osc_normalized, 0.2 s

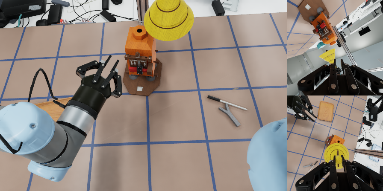R 660 -83 463, 7 25 -97, 95 28 14, 23. L 480 87 364, 92 -37 -11, 37 78 49, 21. Camera 166 -19 798, 42 4 -91, -3 -100 -5

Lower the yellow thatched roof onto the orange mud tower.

[0.010, 0.056, 0.024, 0.016, 0.019, -0.073, 1.00, 0.000, 0.000, 0.000, 0.000, 0.000, 0.000, 0.51]
